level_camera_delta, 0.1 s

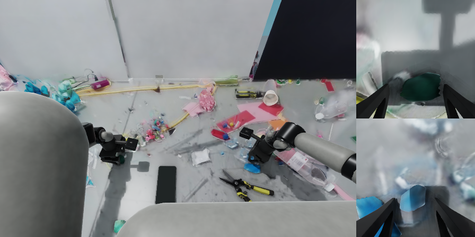R 319 662 405, -19 97 16, 64 -1 77, 46. L -252 660 401, 16 99 -1, -8 1 -100, 62. Base. Camera 676, 0 72 69, 100 0 0

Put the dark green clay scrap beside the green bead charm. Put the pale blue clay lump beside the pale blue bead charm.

R500501500500500500502 L500500500500500500502
